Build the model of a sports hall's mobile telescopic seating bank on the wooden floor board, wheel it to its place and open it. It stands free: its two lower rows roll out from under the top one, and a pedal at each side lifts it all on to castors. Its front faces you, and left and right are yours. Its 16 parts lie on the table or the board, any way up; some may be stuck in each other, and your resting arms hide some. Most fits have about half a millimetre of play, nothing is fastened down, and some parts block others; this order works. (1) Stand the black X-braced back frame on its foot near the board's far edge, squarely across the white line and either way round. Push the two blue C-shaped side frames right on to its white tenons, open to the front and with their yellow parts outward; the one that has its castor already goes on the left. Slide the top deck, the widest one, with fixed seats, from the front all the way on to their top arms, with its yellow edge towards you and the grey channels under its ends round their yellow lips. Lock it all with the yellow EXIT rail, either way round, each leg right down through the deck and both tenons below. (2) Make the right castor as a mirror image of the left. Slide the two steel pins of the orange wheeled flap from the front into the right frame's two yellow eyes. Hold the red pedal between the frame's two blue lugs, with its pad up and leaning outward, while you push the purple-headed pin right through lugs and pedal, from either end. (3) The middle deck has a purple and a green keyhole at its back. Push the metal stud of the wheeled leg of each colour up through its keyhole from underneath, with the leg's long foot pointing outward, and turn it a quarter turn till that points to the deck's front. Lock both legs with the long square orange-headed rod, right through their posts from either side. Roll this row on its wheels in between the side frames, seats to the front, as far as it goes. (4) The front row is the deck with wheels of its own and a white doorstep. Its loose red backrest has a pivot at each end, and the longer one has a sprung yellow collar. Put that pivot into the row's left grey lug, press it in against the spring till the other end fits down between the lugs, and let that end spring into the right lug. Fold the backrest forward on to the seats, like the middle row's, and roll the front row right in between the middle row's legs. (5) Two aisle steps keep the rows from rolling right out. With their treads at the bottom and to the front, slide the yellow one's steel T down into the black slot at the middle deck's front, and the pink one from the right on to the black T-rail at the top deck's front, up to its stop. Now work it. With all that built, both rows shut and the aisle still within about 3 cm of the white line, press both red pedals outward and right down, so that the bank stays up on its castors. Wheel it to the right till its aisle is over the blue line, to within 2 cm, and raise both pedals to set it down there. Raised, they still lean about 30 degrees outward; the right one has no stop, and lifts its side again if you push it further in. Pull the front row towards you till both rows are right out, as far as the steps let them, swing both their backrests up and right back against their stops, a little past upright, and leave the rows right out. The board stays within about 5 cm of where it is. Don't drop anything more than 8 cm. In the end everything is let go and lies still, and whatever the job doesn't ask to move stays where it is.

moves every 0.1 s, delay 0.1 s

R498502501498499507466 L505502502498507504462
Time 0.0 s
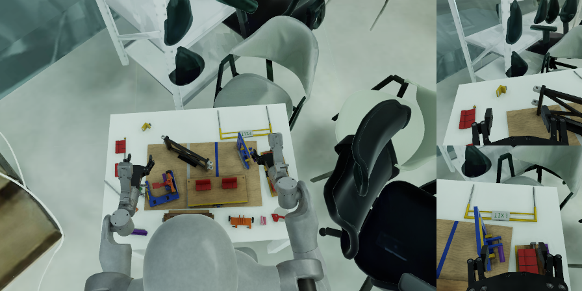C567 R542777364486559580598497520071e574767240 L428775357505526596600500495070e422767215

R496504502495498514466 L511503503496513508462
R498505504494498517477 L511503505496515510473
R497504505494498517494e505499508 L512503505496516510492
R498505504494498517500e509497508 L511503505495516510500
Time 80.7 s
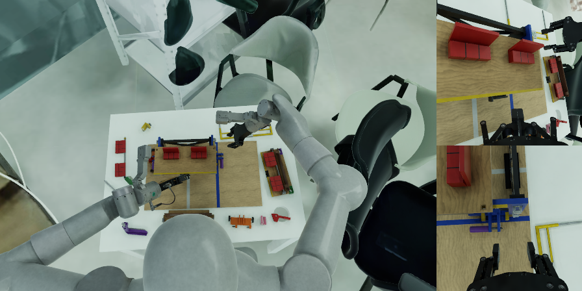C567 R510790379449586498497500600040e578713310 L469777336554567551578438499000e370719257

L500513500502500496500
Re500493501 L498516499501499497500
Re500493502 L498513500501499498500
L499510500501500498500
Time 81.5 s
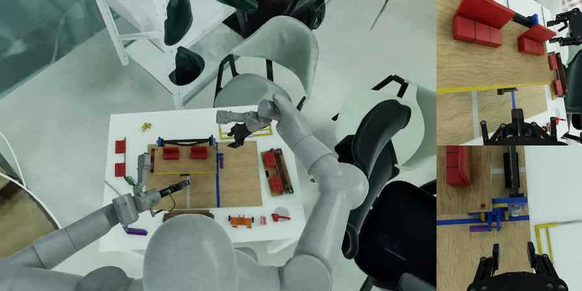C567 R510790379449586498497500600040e578711310 L469785334559562551573432499000e370721254

L499506501
L499502503
L500499503
L500499503
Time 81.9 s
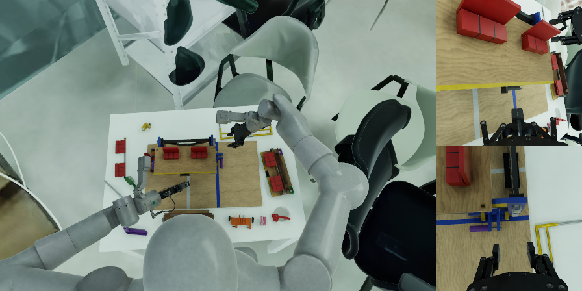C567 R510790379449586498497500600040e578711310 L469787334559562552573431499000e370722254

L500499503
L500498503
L500498503
L500498503
L500498503
L500498503
L500499503
L500499502
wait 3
L502502507501501499500
L504504512
L504506514
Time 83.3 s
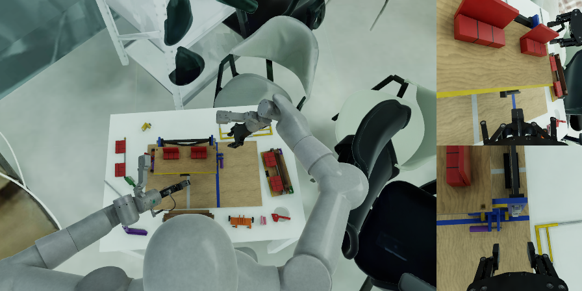C567 R510790379449586498497500600040e578711310 L470787336560561552572431498000e371722255

L504505514
L503503514
L502500513
L501499513
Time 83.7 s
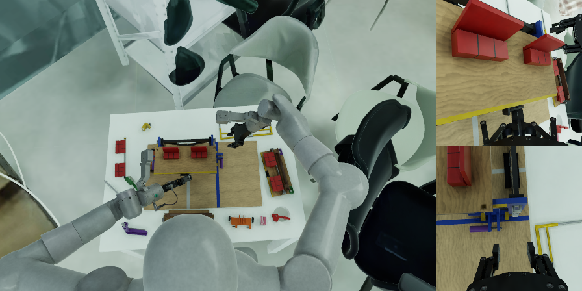C567 R510790379449586498497500600040e578711310 L471789341560561552572431497000e373725258

L500499512
L500499510
L500499508
L500499508500499500500
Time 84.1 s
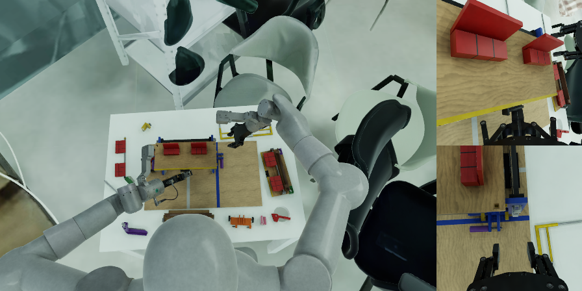C567 R510790379449586498497500600040e578711310 L471789345560561552572431497000e374726261

L500500508
L500500508
L499500505
L499500502
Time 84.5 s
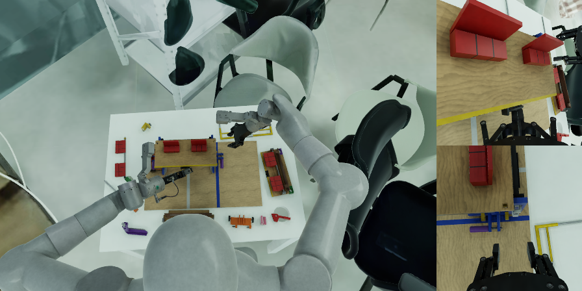C567 R510790379449586498497500600040e578711310 L471789348560561552572431498000e375727262

hold
hold
L499500503
L499500506
L500499508
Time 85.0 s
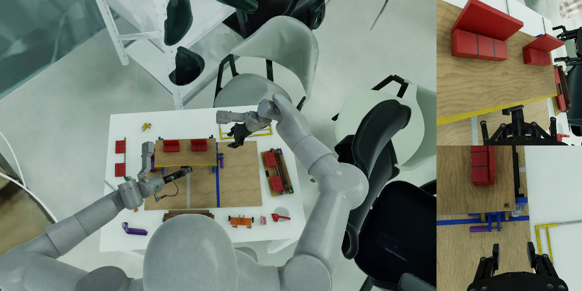C567 R510790379449586498497500600040e578711310 L471789349560561552572431498000e375727263

L500499508
L501499506
L501499505
L501499506
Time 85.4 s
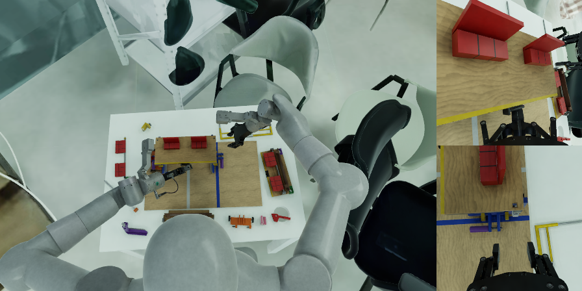C567 R510790379449586498497500600040e578711310 L471789351560561552572431498000e376727264

L500499504
L500499502
hold
hold
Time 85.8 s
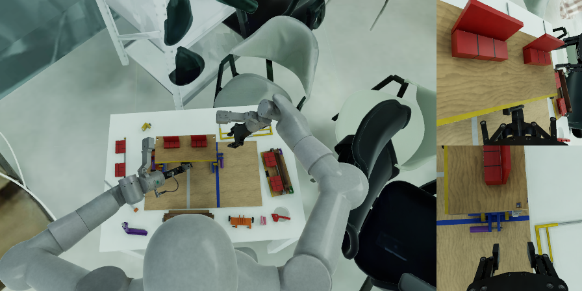C567 R510790379449586498497500600040e579712310 L471789352560561552572431498000e376727264

R503504503501508501530 L496496491
R507508506502515502530 L493492481500499500500
R511510504502516502520 L480493483
R511509503501515502500 L469494490
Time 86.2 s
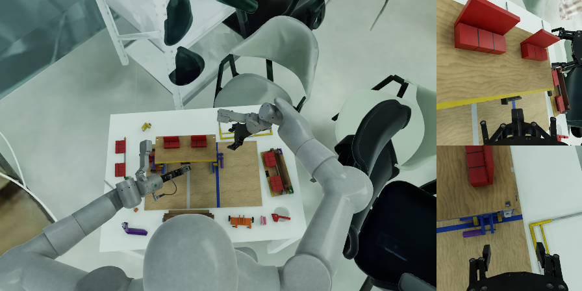C567 R511791381447585508510497599068e582713308 L469787348560560553572431498000e374725261

R508508501500512502500 L467495496
R508508502501512501500 L468496497
R508508503501513501500 L465496498
R508508502501512502500 L463497500
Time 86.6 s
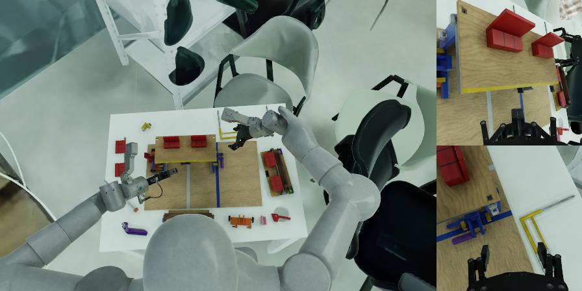C567 R513794383448583520529496596070e587716304 L456785346560560552572430498000e369718253

R508509502501512502500 L463496500
R509509502500513502500 L463496499
R508508501500512502500 L463497500
R508508502501512501500 L464497500
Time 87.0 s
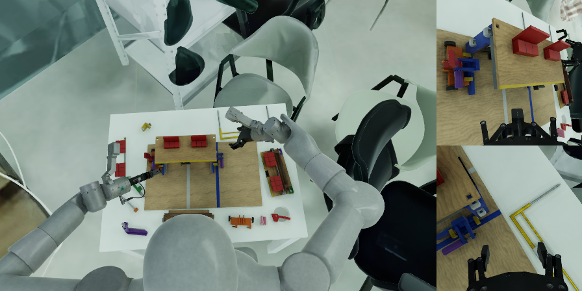C567 R516796385450581530546495589070e591719300 L442783345560560552572430498000e367712247

R508509502501513501500 L463496500
R508509501501512502500 L463496500
R508509501501512502500 L463496500
R509510502500513502500 L462496500
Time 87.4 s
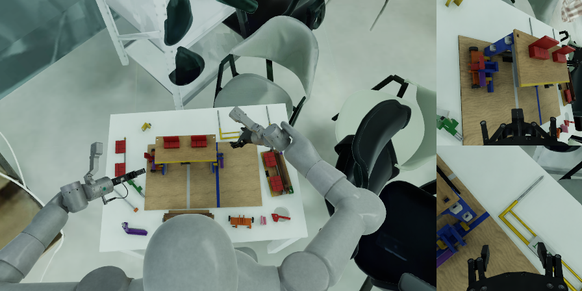C567 R518799387454579541561494579070e593723297 L428781344560560552572430498000e365708242

R507509501500512502500 L464496500
R509510502501514501500e500519489 L479498500
R510511503501517502500e499522487 L493500500
R508515501501518503500
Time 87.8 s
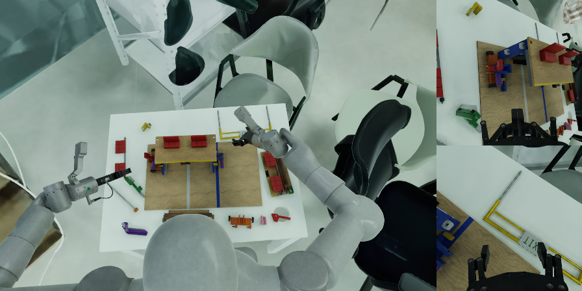C567 R523801391464576553578494562070e593729293 L418780344559561553572431499000e365705239

R507515502501518503500
R506513502501518503500
R506512503501517503500
R505512502501516503500
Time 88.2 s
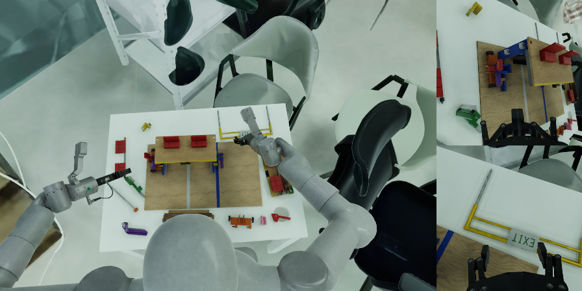C567 R526805393477574563592496539070e591737290 L418780344559561553572431499000e365705239

R505511502501514503500
R504509501501511502500
R503506500500506501500
R502505501500506501500
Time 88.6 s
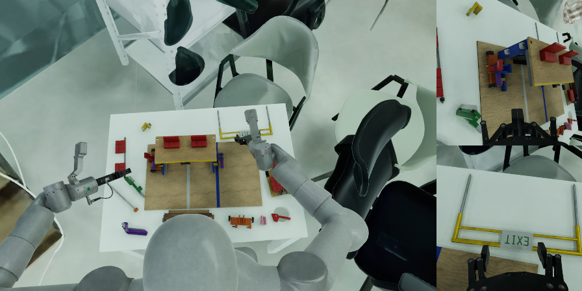C567 R528808394484572568597498525070e588741289 L418780344559561553572431499000e365705239

R505505503501508501500
R504507502501509502500
R504507501501509502500
R502505500500505501500
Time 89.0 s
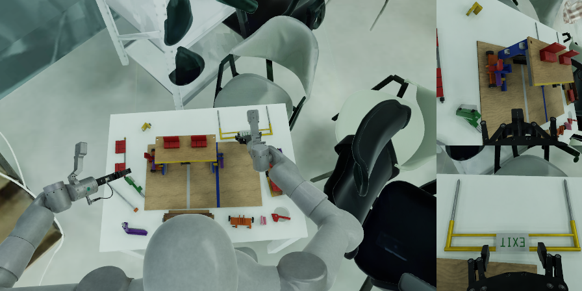C567 R530809396491570570599499513070e585744288 L418780344559561553572431499000e365705239

R500503499
Re498504497
Re498504497
R500503498
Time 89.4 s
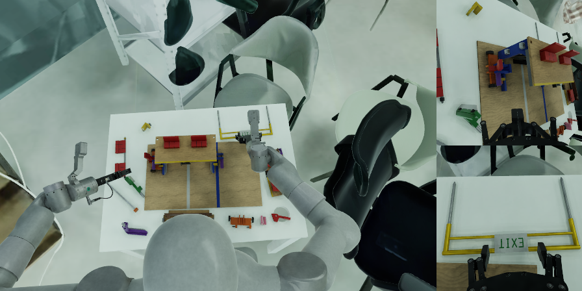C567 R530810396493570571599500511070e584745288 L418780344559561553572431499000e365705239

R500502499
hold
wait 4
R500506503
R499510506
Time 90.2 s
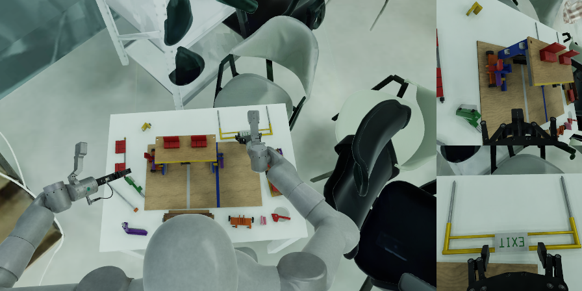C567 R530811396493571570599500511070e583746288 L418780344559561553572431499000e365705239

R498509507
R498505506
R499504506
R499504506
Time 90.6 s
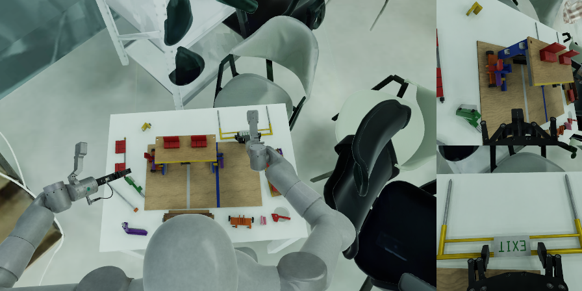C567 R530814398493571570599500511070e581747289 L418780344559561553572431499000e365705239

R499503504
R499503504
R499504505
R499503505
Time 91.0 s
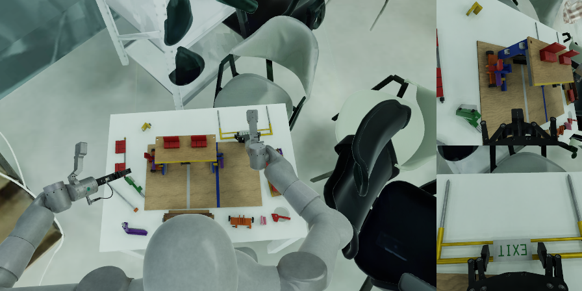C567 R529816400493571570599500511070e579747290 L418780344559561553572431499000e365705239

R499501503501500500460
R500499502501500500460
R500500500500500500460
R500500500500500500460
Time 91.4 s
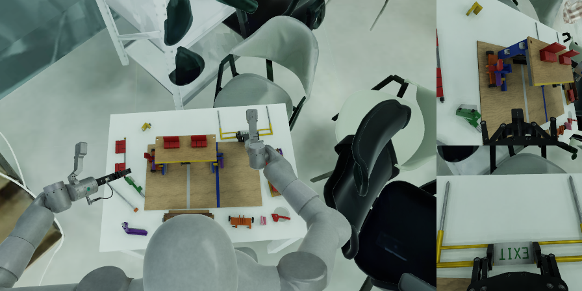C567 R529816400493570571599500510056e578747291 L418780344559561553572431499000e365705239

R500500500500500500460
R500500500500500500460
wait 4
R500493500
R500486500
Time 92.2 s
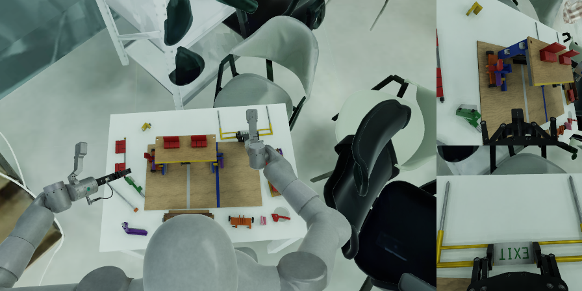C567 R529816400493571570599500511056e579747291 L418780344559561553572431499000e365705239

R501480502
R502479502
R502487502
R501494502
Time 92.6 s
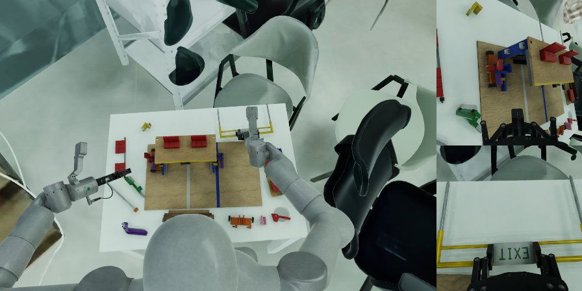C567 R529810400492571570599500511056e580746291 L418780344559561553572431499000e365705239

R501498501
R501498501
R501498501
R501498501
R501498501
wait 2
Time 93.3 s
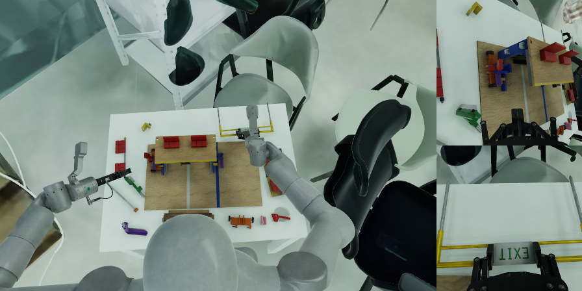C567 R529810400493571571599500511056e581745291 L418780344559561553572431499000e365705239

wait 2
R498488499500495494490
R495476498500489488490
R494467500502486486490
R495466501502486486490
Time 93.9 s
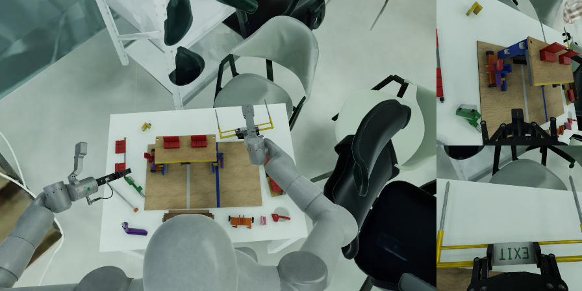C567 R528802399493571570596487523056e583741293 L418780344559561553572431499000e365705239

R495467500501486486490
R494466500502486487490
R494466500502486487490
R495467500501486486490
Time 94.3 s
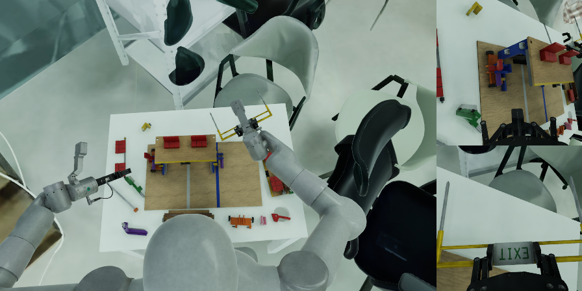C567 R525790398493572569585468541056e586733296 L418780344559561553572431499000e365705239

R495466501502486486490
R495465501502486486490
R495466500501486486490
R495465501502487486490
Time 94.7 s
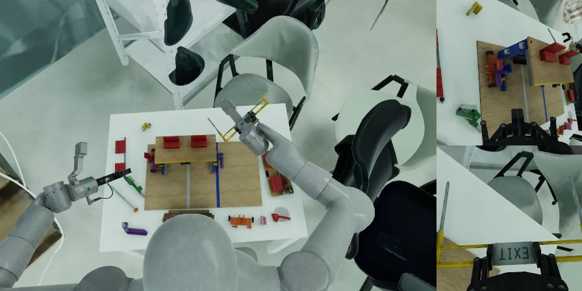C567 R523778397493573569567452557056e588723300 L418780344559561553572431499000e365705239

R495465502502487486490
R495465501502486486490
R495463501502486486490e501453509
R496464501502486486490e499450508
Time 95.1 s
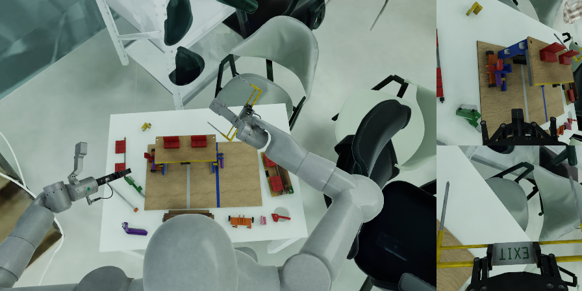C567 R521767396494573568544441568056e588709304 L418780344559561553572431499000e365705239

R496461503503486486490
R495462503503486486490
R491466501503486486490
R490469500502486486490
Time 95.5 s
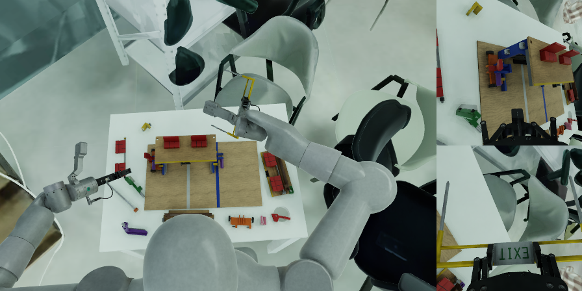C567 R520755396495573568521434572056e587694306 L418780344559561553572431499000e365705239

R489473499502486486490
R489475499502486486490
R487481498502486486490e484464499
R486484498502485486490e482467499
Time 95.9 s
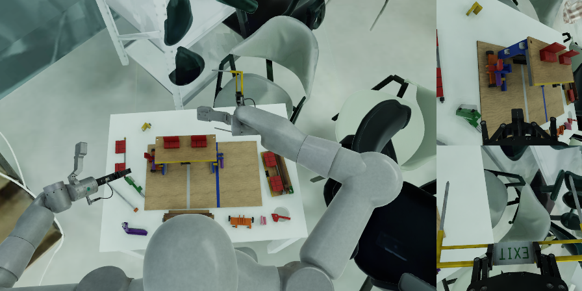C567 R515746395495572569490431572056e582679306 L418780344559561553572431499000e365705239

R485487497502485485490
R485490496502486485490
R483495495501486485490
R482497495501486486490
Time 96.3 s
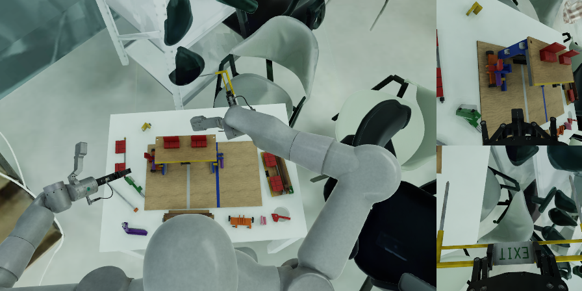C567 R509743393496572569462435565056e575669305 L418780344559561553572431499000e365705239

R482498496501486486490
R483498495501486485490
R483498495501486485490
R482498496501486486490
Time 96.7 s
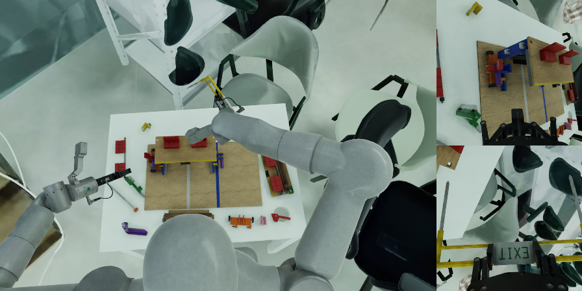C567 R503742390496572569440443556056e568663305 L418780344559561553572431499000e365705239

R483499496501486486490e484495502
R483499496501486485490e485497502
R482501495501486486490
R481501494501486486490
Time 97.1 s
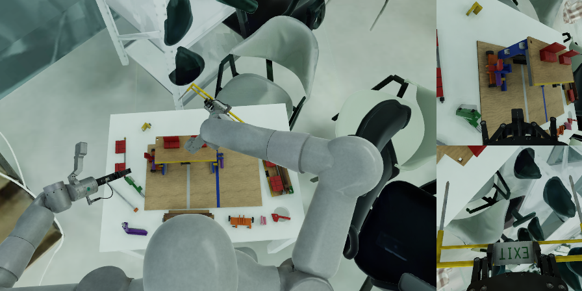C567 R495742388496572570418458538056e561660305 L418780344559561553572431499000e365705239

R483499495501487486490
R483498496501486486490
R483499496501486485490e486500502
R483499496501487485490e488503503
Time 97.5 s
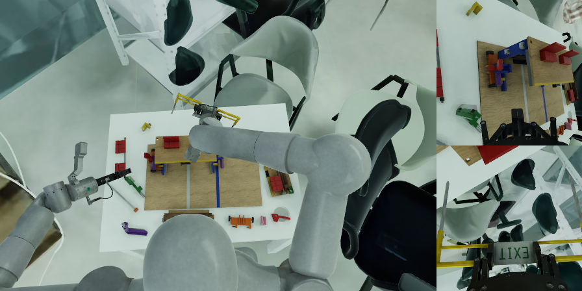C567 R489741386497571570405476520056e554657305 L418780344559561553572431499000e365705239

R481503494500486487490
R481503494501486486490
R475506493501489488490
R471509492501492491490e480512509
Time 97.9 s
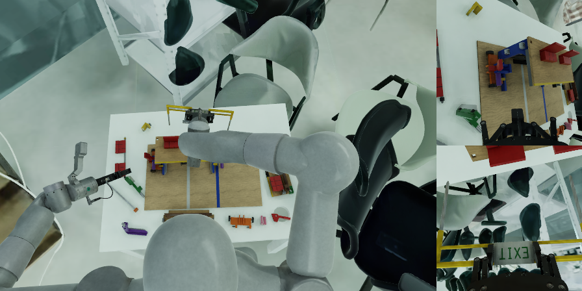C567 R482743383497571570400492504056e548658305 L418780344559561553572431499000e365705239

R473511491500493493490e486517511
R484512493499496497490
R489511496
R490511497
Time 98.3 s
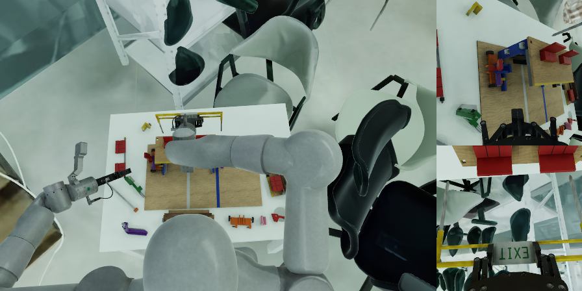C567 R474746380497571571400499496056e543662308 L418780344559561553572431499000e365705239

R490512497e495516509
R492510498e499517509
R494511497
R495508499
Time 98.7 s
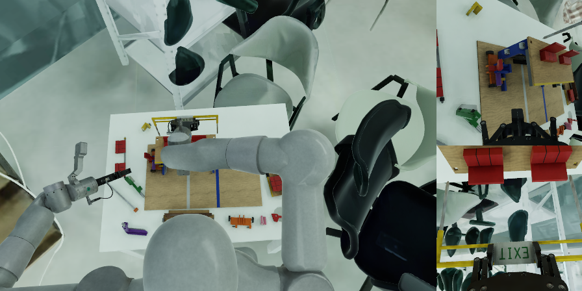C567 R470750379497571571400499496056e541666310 L418780344559561553572431499000e365705239

R494506499
R494506498
R495506498e499512505
R496504499e501512506
